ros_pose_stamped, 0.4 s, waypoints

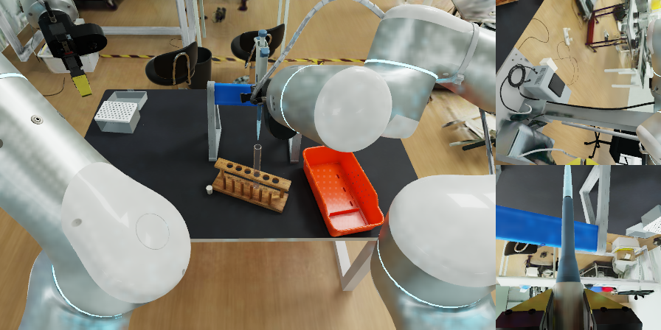R 634 -20 404, 82 22 -53, -25 97 0, 22. L 610 357 421, -78 -45 -45, -38 -24 89, 0. Camera 60 27 839, 63 -2 -77, -2 -100 1
right_pose: {position: {x: 0.6337, y: -0.0201, z: 0.4044}, orientation: {x: -0.110, y: 0.867, z: 0.064, w: 0.482}}
right_gripper: {position: 0.0220}
left_pose: {position: {x: 0.6101, y: 0.3570, z: 0.4206}, orientation: {x: 0.740, y: -0.419, z: -0.267, w: 0.454}}
left_gripper: {position: 0.0000}

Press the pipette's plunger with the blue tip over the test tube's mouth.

right_pose: {position: {x: 0.6339, y: -0.0200, z: 0.4045}, orientation: {x: -0.110, y: 0.867, z: 0.064, w: 0.482}}
right_gripper: {position: 0.0000}
left_pose: {position: {x: 0.6615, y: 0.2207, z: 0.4541}, orientation: {x: 0.801, y: -0.420, z: -0.222, w: 0.363}}
